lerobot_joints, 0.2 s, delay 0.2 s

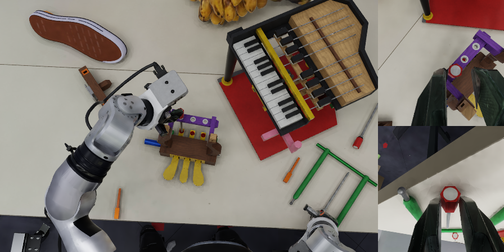R joints 29 -63 -7 -45 -68 -15 71, 155 -275 13, 35 -29 -89, 65 76 0, 16. L joints -96 54 -53 14 -56 69 -42, 366 60 199, 35 -55 -76, -85 -53 0, 23. Camera 87 38 933, 31 0 -95, -2 -100 0
{"right_j1.pos": 28.8, "right_j2.pos": -62.5, "right_j3.pos": -7.0, "right_j4.pos": -44.6, "right_j5.pos": -67.7, "right_j6.pos": -15.4, "right_j7.pos": 70.6, "right_grip.pos": 20, "left_j1.pos": -96.4, "left_j2.pos": 53.8, "left_j3.pos": -53.0, "left_j4.pos": 13.9, "left_j5.pos": -56.5, "left_j6.pos": 69.1, "left_j7.pos": -41.9, "left_grip.pos": 28}

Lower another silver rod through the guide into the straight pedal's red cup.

{"right_j1.pos": 30.1, "right_j2.pos": -64.5, "right_j3.pos": -10.8, "right_j4.pos": -46.7, "right_j5.pos": -63.9, "right_j6.pos": -15.5, "right_j7.pos": 71.9, "right_grip.pos": 0, "left_j1.pos": -95.8, "left_j2.pos": 57.4, "left_j3.pos": -53.8, "left_j4.pos": 12.6, "left_j5.pos": -55.7, "left_j6.pos": 66.7, "left_j7.pos": -46.0, "left_grip.pos": 28}
